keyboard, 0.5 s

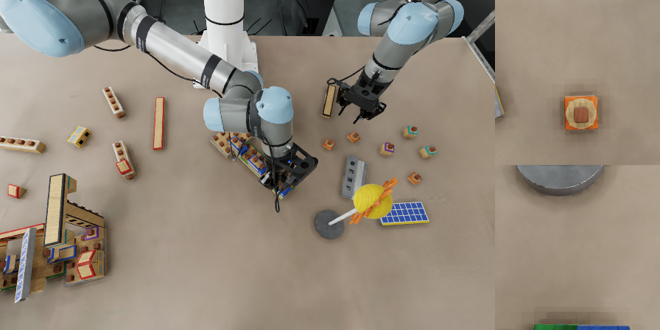R 132 651 250, 18 96 -20, -73 0 -68, 32. L 356 577 461, 0 100 0, -80 0 60, 50. Camera 697, 5 90 43, 100 -5 0

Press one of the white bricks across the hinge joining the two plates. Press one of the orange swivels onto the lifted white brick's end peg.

R> a11 r39 w10 z18 L> x1
